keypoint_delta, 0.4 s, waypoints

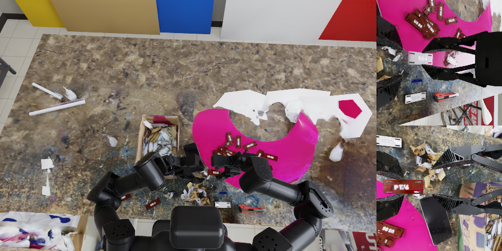R 142 1141 262, -38 93 1, 2 0 100, 27. L 72 1127 253, 69 72 -2, -1 -2 -100, 49. Camera 1280, 0 91 41, 100 0 0

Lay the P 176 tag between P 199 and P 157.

R499499500500500514500500487 L528509509498504500498501509
